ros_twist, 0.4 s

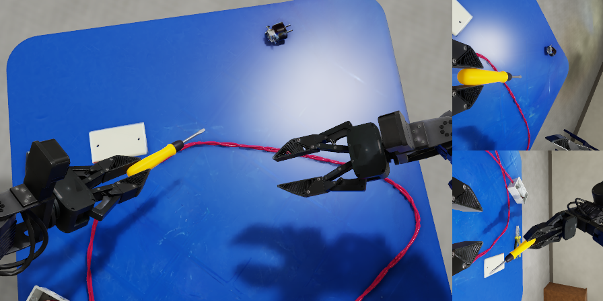R 320 -97 218, 0 92 -39, 100 0 0, 41. L 363 138 186, 34 -71 -61, -82 -54 17, 22. Camera 174 17 1028, 23 -3 -97, -15 -99 0

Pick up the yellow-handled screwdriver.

right_twist: {linear: {x: -0.001, y: 0.003, z: -0.002}, angular: {x: 0.00, y: 0.00, z: -0.01}}
right_gripper: {position: 0.040}
left_twist: {linear: {x: -0.039, y: -0.061, z: 0.030}, angular: {x: -0.30, y: -0.27, z: -0.54}}
left_gripper: {position: 0.000}
